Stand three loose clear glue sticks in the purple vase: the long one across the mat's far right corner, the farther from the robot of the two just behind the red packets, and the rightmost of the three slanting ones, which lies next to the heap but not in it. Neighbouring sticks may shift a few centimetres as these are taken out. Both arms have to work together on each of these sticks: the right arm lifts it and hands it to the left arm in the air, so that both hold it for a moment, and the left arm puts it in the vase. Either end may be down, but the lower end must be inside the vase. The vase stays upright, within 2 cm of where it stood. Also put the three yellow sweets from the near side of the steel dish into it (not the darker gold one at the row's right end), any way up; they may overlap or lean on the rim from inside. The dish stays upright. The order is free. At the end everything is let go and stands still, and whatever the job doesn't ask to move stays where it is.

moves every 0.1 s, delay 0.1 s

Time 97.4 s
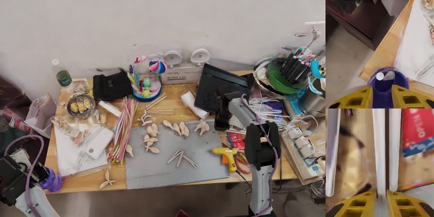C560 R566766374498600499481498402011 L377722313466582546580499560020

R507501501
R507501501
R507501501
R507501501
R507501501
R507501501
R507501501
R507501501
R507501501
R507501501
R507501501
R505492500501498502493 L503493497500500500509
R503484500502498506493 L505487494500500500509
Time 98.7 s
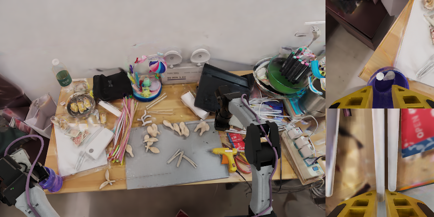C560 R566766373497600498481498402007 L377722313466582546580499560022

R503474500503498511493 L507481491500499501505
R500465499504498515493 L508476490
R498455498506498519493 L510474489
R495448498507497522493 L511476488
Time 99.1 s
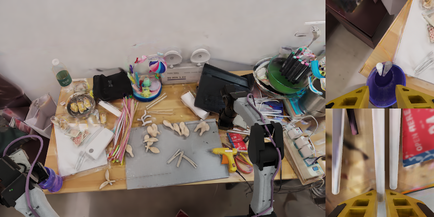C560 R569763374491600499479497402007 L378718311466582546580499561029

R496447497507496523494 L512478489
R498448496506496523493 L514479490
R494449497506495522494 L518480492500503500500
R489448499507495521494 L522480495500506500500
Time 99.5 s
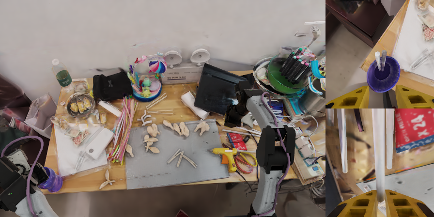C560 R572753373473596502478496403007 L381712308466582546579499561029

R472452504507495513494 L527482499500508500500
R458457507506495506494 L531484503501511500500
R452464505508494499494 L533487506501512500500
R450470501510492496494 L533488506501511500500
